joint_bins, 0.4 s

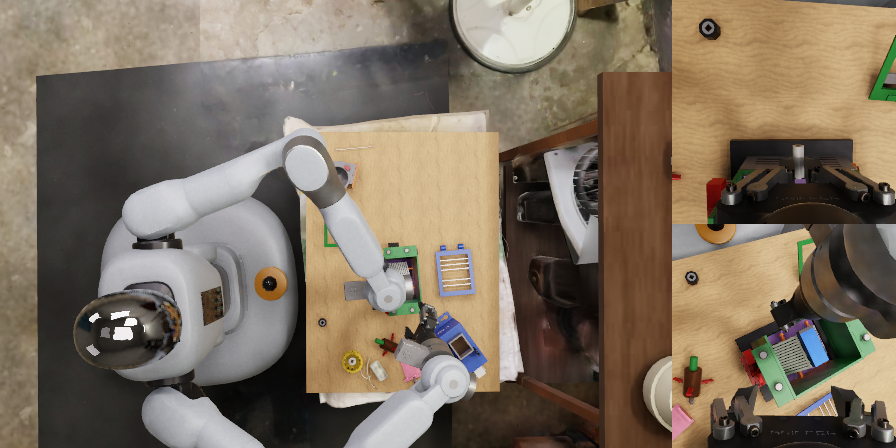R joints 54 60 -95 74 36 32 -69, 545 -97 265, -5 32 -95, 47 84 26, 70. L joints -37 -76 86 -84 -5 -25 67, 474 -16 97, -1 0 -100, 3 100 0, 11. Camera 343 132 1992, 2 1 -100, 99 -12 2

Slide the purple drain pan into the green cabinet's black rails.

128 128 128 128 128 128 128 174 129 127 128 133 128 125 128 0
